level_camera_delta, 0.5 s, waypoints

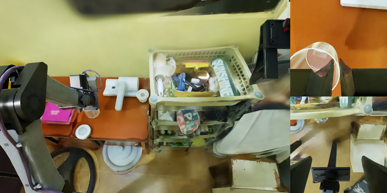R 267 253 204, 3 88 47, 100 0 -7, 87. L -275 661 379, -1 83 56, 100 0 3, 9. Camera 724, -3 84 54, 100 4 0

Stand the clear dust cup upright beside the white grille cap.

R500500500 L501499503501500500527
